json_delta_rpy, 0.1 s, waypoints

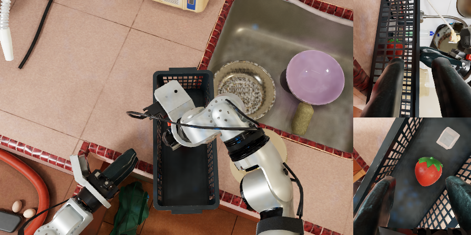R 330 1 89, 25 18 -95, 56 -83 -1, 50. L 275 99 73, 74 -67 -2, 1 -1 100, 28. Camera 76 5 922, 32 1 -95, 2 -100 0

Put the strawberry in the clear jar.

{"right": {"position": {"x": 9.1, "y": -8.1, "z": -0.6}, "rotation": {"roll": 0.5, "pitch": -1.7, "yaw": -7.4}, "grip": 0.71}, "left": {"position": {"x": 0.3, "y": -0.1, "z": 0.5}, "rotation": {"roll": 0.5, "pitch": -0.5, "yaw": 0.1}}}
